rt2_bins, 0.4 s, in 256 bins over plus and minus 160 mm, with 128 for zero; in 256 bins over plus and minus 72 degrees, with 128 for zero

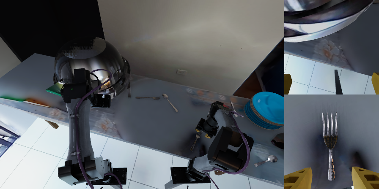R 215 -337 78, 0 1 -100, -60 -80 0, 43. L 281 272 302, 46 1 -89, 0 -100 -1, 93. Camera -115 68 850, 63 -3 -77, -2 -100 3

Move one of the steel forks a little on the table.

0 111 142 93 128 128 128 140 128 128 128 128 128 128 0
